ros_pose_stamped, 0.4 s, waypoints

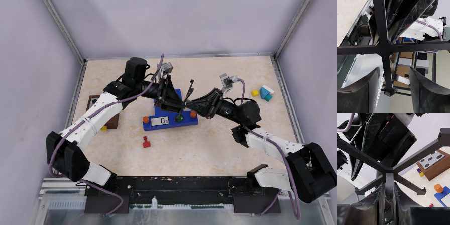R 237 -39 310, 32 90 28, 78 -8 -62, 10. L 216 -3 329, -11 -96 -24, -20 -22 96, 43. Camera -169 10 967, 49 4 -87, 0 -100 -4
right_pose: {position: {x: 0.2366, y: -0.0388, z: 0.3102}, orientation: {x: -0.577, y: -0.156, z: -0.455, w: 0.660}}
right_gripper: {position: 0.0096}
left_pose: {position: {x: 0.2158, y: -0.0027, z: 0.3290}, orientation: {x: 0.780, y: -0.113, z: 0.018, w: 0.615}}
left_gripper: {position: 0.0430}

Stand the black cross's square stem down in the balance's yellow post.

right_pose: {position: {x: 0.2365, y: -0.0388, z: 0.3103}, orientation: {x: -0.578, y: -0.155, z: -0.454, w: 0.660}}
right_gripper: {position: 0.0000}
left_pose: {position: {x: 0.2178, y: -0.0060, z: 0.3175}, orientation: {x: 0.789, y: -0.096, z: 0.019, w: 0.606}}
left_gripper: {position: 0.0419}
